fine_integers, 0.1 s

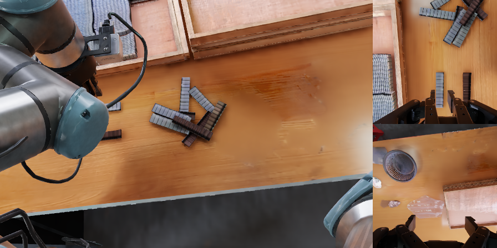R 374 -361 412, 48 1 -88, -2 100 0, 88. L 347 255 45, -1 0 -100, -99 -13 0, 26. Camera 7 5 713, 39 10 -91, 4 -100 -9
37385,-36105,41185,-275,26428,32,8758,34750,25494,4514,23658,-20656,-94,2629

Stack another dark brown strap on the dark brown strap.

37385,-36106,41187,-275,26427,31,8760,34749,25289,4632,23588,-20758,-66,2559
